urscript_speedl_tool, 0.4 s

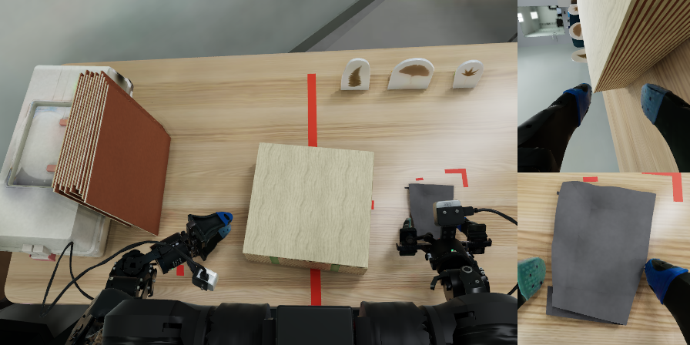R 254 915 253, 0 66 75, 100 -4 3, 83. L -151 851 244, 81 25 52, -22 97 -13, 44. Camera 928, -10 92 38, 99 11 0

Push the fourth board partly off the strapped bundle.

speedl(in_tool([0.005, 0.004, 0.001, 0.01, 0.02, 0.01]), a=5) # right
rq_move(0) # right
speedl(in_tool([0.000, 0.000, 0.000, 0.00, 0.00, 0.00]), a=5) # left
rq_move(137) # left
